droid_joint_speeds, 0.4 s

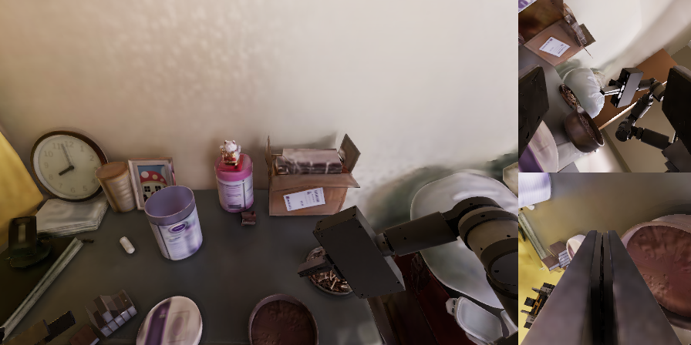R joints 143 -80 52 111 66 -90 -79, 421 -99 149, 15 73 -67, -40 -58 -71, 0. L joints 111 81 -120 -109 -120 78 31, 310 342 159, 57 -79 22, -55 -17 82, 59. Torso joints 171. Base. Camera 145 0 583, 83 0 -56, 0 -100 0

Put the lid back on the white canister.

[0.00, 0.00, 0.00, 0.00, 0.00, 0.00, 0.00, 1.00, 0.82, 0.36, 0.79, 0.23, -0.51, -0.71, 0.90, 0.33, 0.000, 0.000, 0.000, 0.000]
